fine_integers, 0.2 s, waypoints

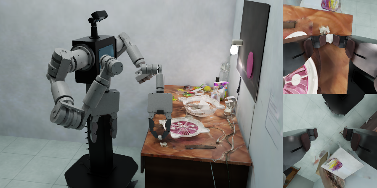R 270 -443 94, -9 3 -100, 68 73 -4, 101. L 533 -219 22, 18 -54 -82, -95 -31 0, 21. Camera 947 -1678 862, -32 88 -34, 94 34 0
27026,-44336,9367,-11236,-28291,134,10100,53266,-21915,2171,21935,-15854,6813,2133

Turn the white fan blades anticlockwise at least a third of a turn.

27032,-44332,9368,-11238,-28291,132,10100,53277,-21978,1969,21853,-15978,6816,2087
